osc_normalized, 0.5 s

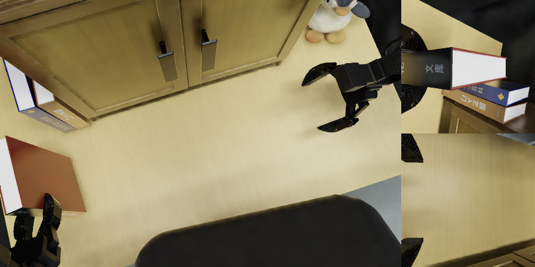R 275 -304 136, 0 56 -83, 100 -1 0, 105. L 239 353 195, 79 1 -61, 11 -99 13, 38. Camera 147 16 969, 17 -5 -98, -30 -95 0

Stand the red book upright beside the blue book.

[0.000, 0.000, 0.000, 0.000, 0.000, 0.000, -1.00, 0.170, 0.073, -0.072, 0.192, -0.143, -0.080, 1.00]
